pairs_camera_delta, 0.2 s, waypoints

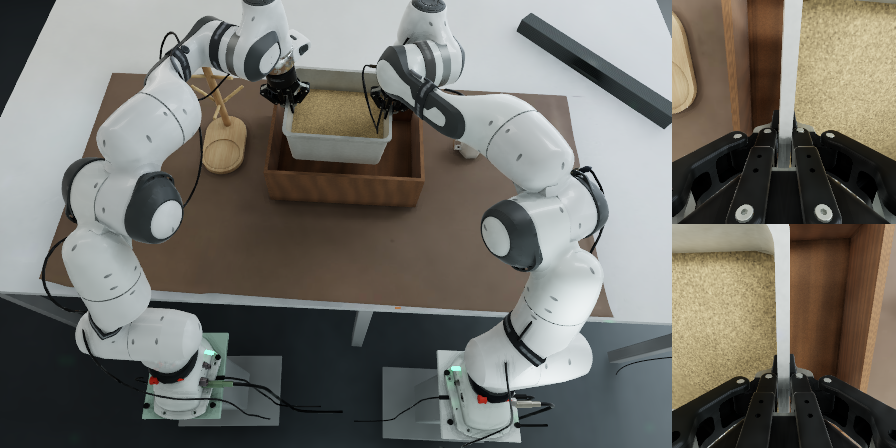R 142 -298 1167, -13 41 90, 99 12 9, 9. L -125 -316 1173, 8 41 91, 100 -2 -8, 9. Camera 1139, 1 -43 -90

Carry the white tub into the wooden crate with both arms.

R: position x=-19 y=+14 z=+39 rotation rx=+1.5 ry=-0.3 rz=+0.1 grip=-9 | L: position x=+36 y=+22 z=+39 rotation rx=+0.8 ry=+3.4 rz=+1.3 grip=-9
